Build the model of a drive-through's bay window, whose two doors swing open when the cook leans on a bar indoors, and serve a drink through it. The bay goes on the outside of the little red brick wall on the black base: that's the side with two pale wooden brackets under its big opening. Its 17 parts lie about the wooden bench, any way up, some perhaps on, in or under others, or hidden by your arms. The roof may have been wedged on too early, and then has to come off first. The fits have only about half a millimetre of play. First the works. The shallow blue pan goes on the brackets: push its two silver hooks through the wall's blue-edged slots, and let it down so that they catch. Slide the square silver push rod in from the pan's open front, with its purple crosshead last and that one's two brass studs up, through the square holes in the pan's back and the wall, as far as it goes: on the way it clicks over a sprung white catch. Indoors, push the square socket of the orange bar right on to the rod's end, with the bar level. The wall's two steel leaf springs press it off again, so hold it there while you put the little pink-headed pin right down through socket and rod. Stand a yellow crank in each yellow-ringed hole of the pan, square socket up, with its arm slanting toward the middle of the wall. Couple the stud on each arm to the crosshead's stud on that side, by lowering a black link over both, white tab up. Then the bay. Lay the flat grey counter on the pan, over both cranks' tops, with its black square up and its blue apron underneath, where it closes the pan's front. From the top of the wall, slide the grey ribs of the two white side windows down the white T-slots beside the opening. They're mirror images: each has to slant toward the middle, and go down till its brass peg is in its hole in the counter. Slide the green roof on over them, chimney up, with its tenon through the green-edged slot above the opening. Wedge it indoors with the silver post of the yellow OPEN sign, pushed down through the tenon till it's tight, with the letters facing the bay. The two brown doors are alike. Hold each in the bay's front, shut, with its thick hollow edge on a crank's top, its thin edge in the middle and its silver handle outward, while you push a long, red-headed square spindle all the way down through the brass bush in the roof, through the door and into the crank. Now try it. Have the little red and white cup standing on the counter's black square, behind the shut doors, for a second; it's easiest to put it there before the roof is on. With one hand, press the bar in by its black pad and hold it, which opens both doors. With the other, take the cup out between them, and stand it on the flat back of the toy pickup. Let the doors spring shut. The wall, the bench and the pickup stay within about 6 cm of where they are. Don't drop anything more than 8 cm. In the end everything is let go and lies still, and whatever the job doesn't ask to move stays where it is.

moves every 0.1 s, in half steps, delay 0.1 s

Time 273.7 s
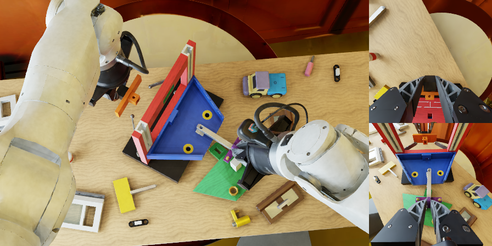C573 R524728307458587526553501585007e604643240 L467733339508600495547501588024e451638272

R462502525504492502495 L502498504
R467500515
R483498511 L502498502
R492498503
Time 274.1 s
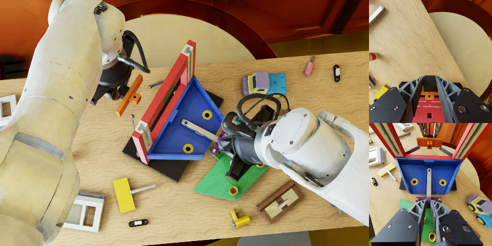C573 R518729312456586525548499588007e600645246 L467733339508600494548501588024e452637273

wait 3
R496502498
R496504500498502500495
R496506500
R494506502
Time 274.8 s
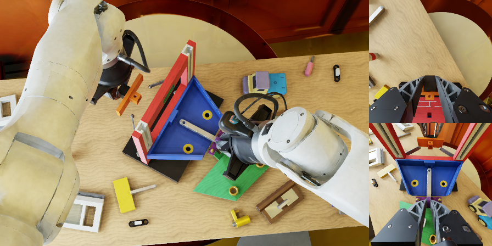C573 R517730311456587524548500588007e599646246 L467733339508600495548501588024e452637273

R492504503
R490502505
R489500507
R489500507
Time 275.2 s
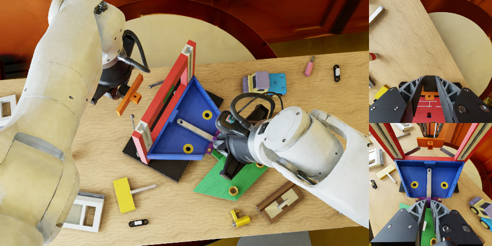C573 R516730312456586524548500587007e597647247 L467733339508600495548501588024e452637273

R490500505
R490500505
R492500505
R490500505
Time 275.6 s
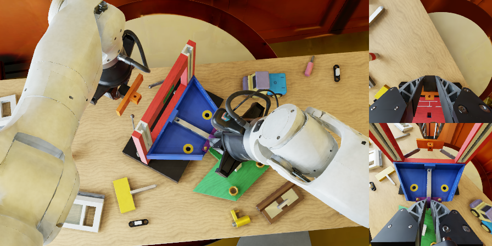C573 R514731313456587524549500587007e596648248 L467733339508600495548501588024e452637273

R490498505
R488498505
R487498507
R487498507e495498516
